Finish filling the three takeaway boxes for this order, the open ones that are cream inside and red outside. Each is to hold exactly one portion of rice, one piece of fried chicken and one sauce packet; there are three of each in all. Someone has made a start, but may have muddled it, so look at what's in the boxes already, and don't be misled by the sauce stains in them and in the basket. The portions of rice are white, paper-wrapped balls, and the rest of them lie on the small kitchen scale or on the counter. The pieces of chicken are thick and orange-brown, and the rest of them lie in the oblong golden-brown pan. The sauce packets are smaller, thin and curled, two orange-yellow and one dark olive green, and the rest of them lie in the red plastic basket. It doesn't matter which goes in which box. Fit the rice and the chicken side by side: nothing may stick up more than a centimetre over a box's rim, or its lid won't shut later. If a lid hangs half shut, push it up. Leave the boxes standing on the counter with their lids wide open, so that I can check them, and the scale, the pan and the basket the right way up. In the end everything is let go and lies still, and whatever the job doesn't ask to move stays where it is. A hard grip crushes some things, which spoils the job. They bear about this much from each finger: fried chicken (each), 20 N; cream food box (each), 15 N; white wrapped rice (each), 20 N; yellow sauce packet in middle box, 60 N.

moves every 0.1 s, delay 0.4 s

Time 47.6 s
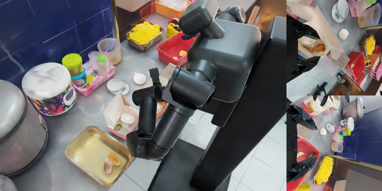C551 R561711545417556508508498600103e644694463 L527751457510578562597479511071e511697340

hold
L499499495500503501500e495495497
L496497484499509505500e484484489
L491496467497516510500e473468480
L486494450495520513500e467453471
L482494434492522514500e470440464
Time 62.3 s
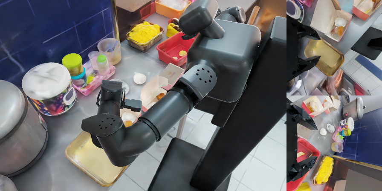C551 R561711545417556508508498600103e644694463 L463736386483598492502493400068e489635315

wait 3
R499502500e501499500
R497508500501500499500e503498498
R494518498502500498500e506495497
R491527495502499497500e509493495
R489535491502499497500e511490494
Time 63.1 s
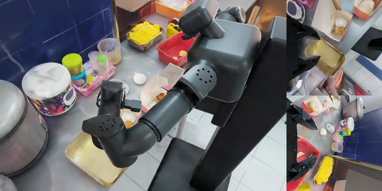C551 R561711545417556508508498600103e645694463 L463736386483598493502493400068e489635315

R488541487503500497500e513488492
R488547479502500498500e515486490
R488549471501499499500e516484490
R491551464500500499500e516482489
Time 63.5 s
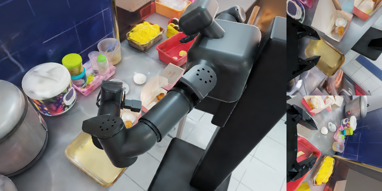C551 R557720545419557511509493599103e647691461 L464736386483598493502493400068e489635315

R494550457500502500500e517480488
R498547449499503501500e517477487
R504543443497504501500e517476487
R509538440496505501500e516476488
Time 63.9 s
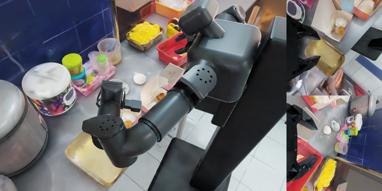C551 R552738537419557515510488599103e653685457 L464736386483598493502493400068e489635315

R514532439495506502500e514475489
R518526439495507502500e513475489
R522521442494508501500e511476490
R522515447494508500500e510478491
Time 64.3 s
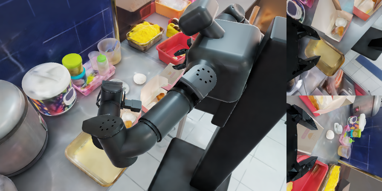C551 R551753517419554522518488598103e659677452 L464736386483598493502493400068e489635315

R522510454494507500500e508480493
R519506462495506500500e506483495
R517504472496505500500e505487496
R510502482497503500500e503492498
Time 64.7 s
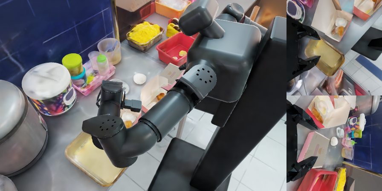C551 R559761496420553529531495595103e664668448 L464736386483598493502493400068e489635315

R505502492e501497499
R501501498
hold
hold
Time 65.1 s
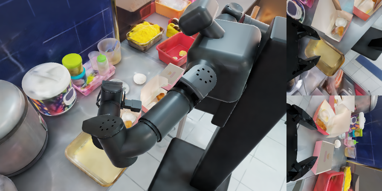C551 R565762485422554531537500593103e666663446 L464736386483598493502493400068e489635315

hold
R497504501500500500460
R494508502500500500460
R492510502500500500460e500512522
R492510502500500500460e501511528
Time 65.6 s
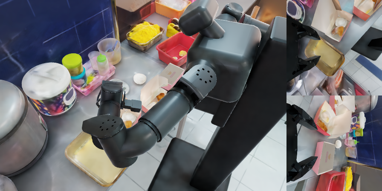C551 R565762484422554531538500593103e666663447 L464736386483598493502493400068e489635315

R494507499500498500460
R494506500500499500460
R495507501500500500460
R494506502500500500472e498508517
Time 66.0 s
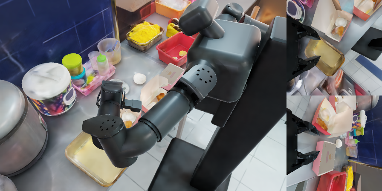C551 R563766486423555532538500592056e665666450 L464736386483598493502493400068e489635315

R495506501500500500487e499507519
R494505500
R495506500
R496505501
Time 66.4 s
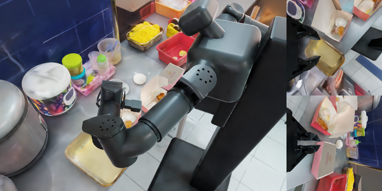C551 R561768486423555532539500592000e665669455 L464736386483598493502493400068e489635315

R496504501
R496503501e498505509
R496503501e498504511
R496502501
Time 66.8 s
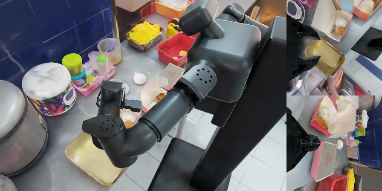C551 R559770486422555531537500593000e664671459 L464736386483598493502493400068e489635315

R496502501
R497502502
R497501502
R496501502
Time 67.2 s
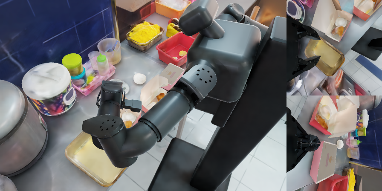C551 R558771487422555531537500593000e663672461 L464736386483598493502493400068e489635315

R496500502
R495499502
R495500502
R495500502
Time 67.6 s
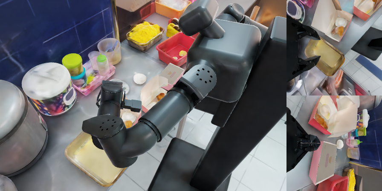C551 R557772487423555531538500593000e663673462 L464736386483598493502493400068e489635315

R496499502
R497499501
R498499500
hold
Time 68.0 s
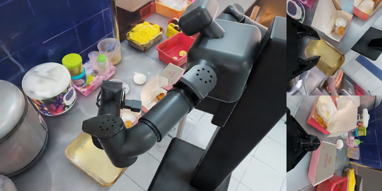C551 R555772488422555532538500593000e662674462 L464736386483598493502493400068e489635315

Re500501505
Re500501505
hold
hold
hold
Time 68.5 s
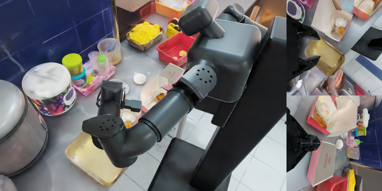C551 R555772488422555531538500593000e662674462 L464736386483598493502493400068e489635315

R499497501
R499495501
R500494501
R501495501
R500494502
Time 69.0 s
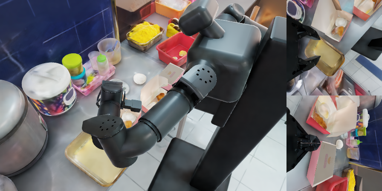C551 R554771488422555531537500593000e662674463 L464736386483598493502493400068e489635315

R500494502
R500493503
R500493503
R500492505
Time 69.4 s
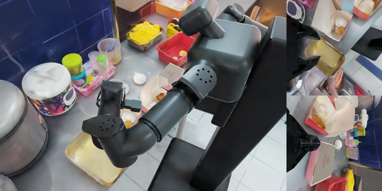C551 R554769488422554531537500593000e663673464 L464736386483598493502493400068e489635315

R501492506
R501492506
R501492506
R501495504
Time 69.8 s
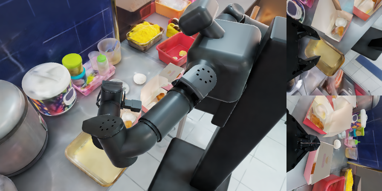C551 R553766490422554531537500593000e664671465 L464736386483598493502493400068e489635315

R502498502
R502501501
hold
hold
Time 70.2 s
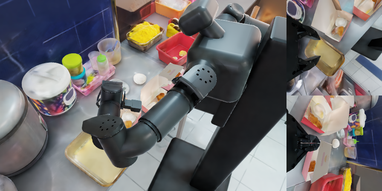C551 R553763492422554531537500593000e665669466 L464736386483598493502493400068e489635315

hold
R499495502
R497489503
R496487503
R496488503
R495488504
R495488504
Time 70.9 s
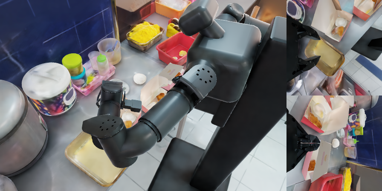C551 R553761492422555531537500593000e666668467 L464736386483598493502493400068e489635315

R495488505
R494488506
R494489505
R493490506
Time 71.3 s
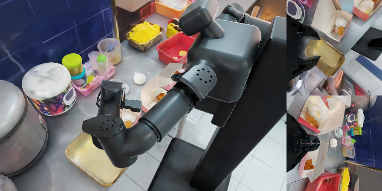C551 R551757494422555531537500593000e666666468 L464736386483598493502493400068e489635315

R493490507
R492490507
R492491507
R491491508
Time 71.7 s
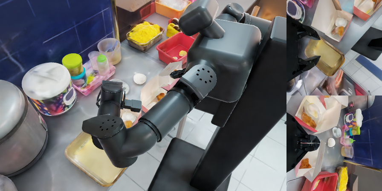C551 R549753496423555531537500593000e667665470 L464736386483598493502493400068e489635315

R490490508
R490491508
R489492509
R490493509
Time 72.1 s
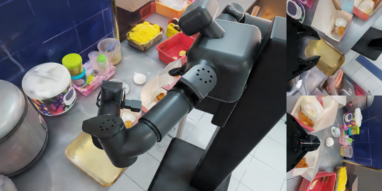C551 R546750499423555531537500593000e667665472 L464736386483598493502493400068e489635315

R489493509
R489494509
R489494509
R490495509
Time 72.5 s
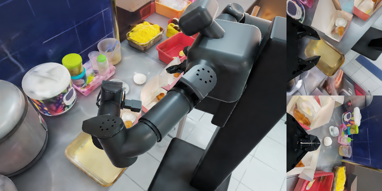C551 R542747502423555531537500593000e666667474 L464736386483598493502493400068e489635315

R490496508
R490496508
R491497507
R492497506
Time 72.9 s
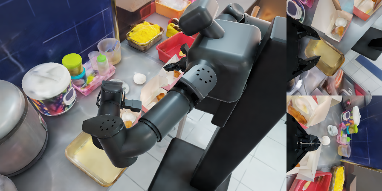C551 R539746505423555531537500593000e664669476 L464736386483598493502493400068e489635315

R493498505
R494499505
R495499505
R496500505
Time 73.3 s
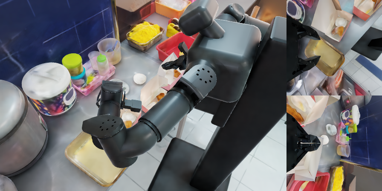C551 R536745508422555531537500593000e663671477 L464736386483598493502493400068e489635315

R496500505
R496500504
R496500503
R497500502
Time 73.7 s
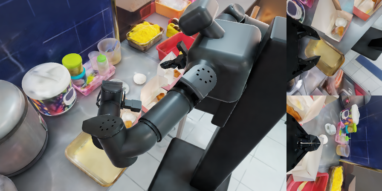C551 R534745509422555531537500593000e662673478 L464736386483598493502493400068e489635315

R497500502
R497500503
R497500503
R497500503
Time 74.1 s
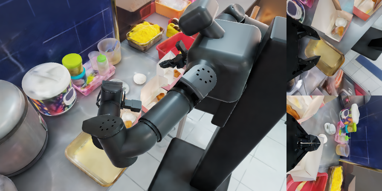C551 R533745511422555531537500593000e661674479 L464736386483598493502493400068e489635315

R496501503
R496501503
R496500502
R497500502
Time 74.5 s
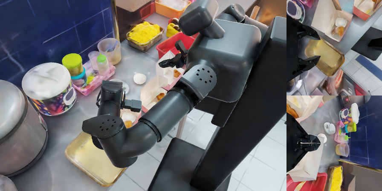C551 R532745512422555531538500593000e660675480 L464736386483598493502493400068e489635315

R498500501
hold
hold
hold
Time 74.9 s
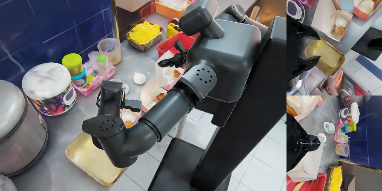C551 R530745513422555531538500593000e659676480 L464736386483598493502493400068e489635315

hold
R503496503500500500540
R506492505500500500540
R508489506500500500540
R508488505500500500527
R508488506501500500515
R508489505500500500507
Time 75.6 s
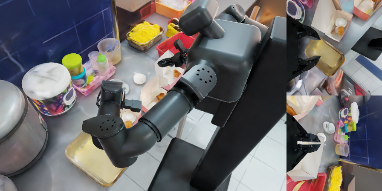C551 R531744514422555531538500593027e660675481 L464736386483598493502493400068e489635315

R508489505
R507490505
R506490505
R506489506
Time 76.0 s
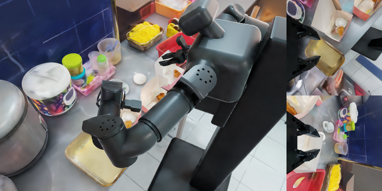C551 R534739516422555532538500593053e663671481 L464736386483598493502493400068e489635315

R507489507
R507489508
R507489508
R507488508
